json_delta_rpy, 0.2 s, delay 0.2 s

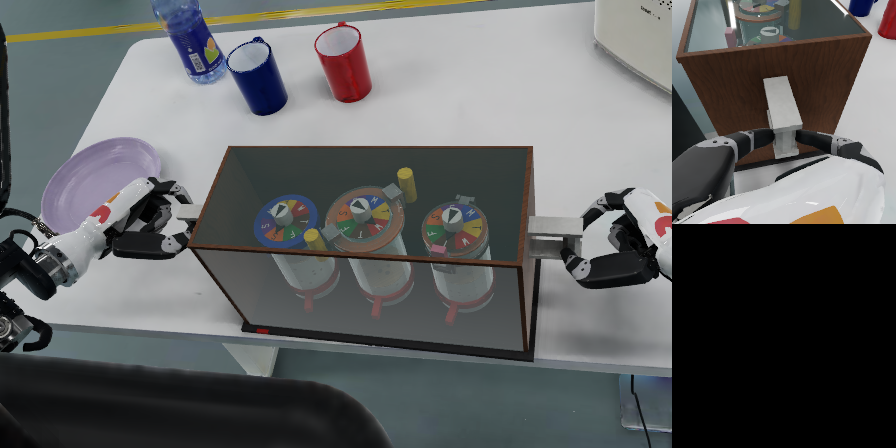R 379 -217 129, 19 85 -50, 98 -22 0, 16, tips -8 113 203, -9 153 206, -16 119 145, -37 124 145, -55 128 144. L 387 205 131, 17 -85 -50, 98 19 0, 15, tips -16 126 183, -10 170 182, 1 134 131, 21 141 129, 39 150 128. Camera -16 -215 715, 54 32 -77, 21 -95 -25

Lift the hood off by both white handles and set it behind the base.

{"right": {"position": {"x": 0.4, "y": -0.1, "z": 10.3}, "rotation": {"roll": 0.2, "pitch": 0.2, "yaw": -0.1}, "grip": 0.00}, "left": {"position": {"x": -1.3, "y": -1.1, "z": 9.1}, "rotation": {"roll": 0.2, "pitch": 0.2, "yaw": -0.4}, "grip": 0.00}}
